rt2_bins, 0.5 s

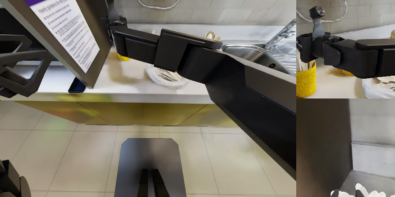R 752 199 203, 93 37 -3, 37 -93 -7, 12. L 395 266 266, 82 -57 4, -57 -82 0, 99. Base. Camera 218 26 363, 51 -1 -86, 0 -100 1

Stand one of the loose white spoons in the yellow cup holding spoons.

0 128 128 127 131 129 126 186 128 128 128 128 128 128 3 128 128 128
